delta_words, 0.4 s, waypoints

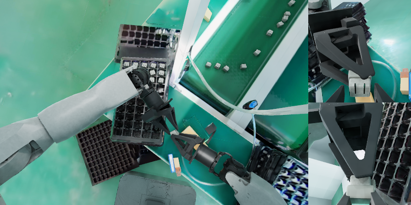R 69 697 29, -82 19 54, 39 88 27, 17. L 58 694 54, 55 21 -81, -78 47 -40, 30. Camera 918, -1 98 21, 100 1 0

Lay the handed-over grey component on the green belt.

R right 3 down 1 away 3 tipnear 1 cw 1 tipright 1 close 7 L left 4 away 7 tipaway 0 open 1
